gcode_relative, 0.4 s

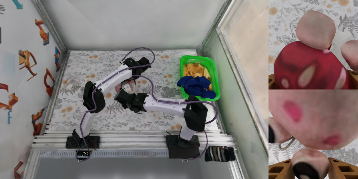R 229 32 133, 57 21 -79, 39 -92 4, 37. L 382 41 168, 49 32 -81, 44 -89 -8, 69. Camera -164 -1 952, 49 -1 -87, -1 -100 1

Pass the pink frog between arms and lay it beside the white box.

T1 G91 G1 X-0.7 Y0.7 Z-0.1 A-0.4 B-0.2 C0.1 S0.0
T2 G91 G1 X0.0 Y0.5 Z0.1 A0.0 B0.0 C0.0 S28.9
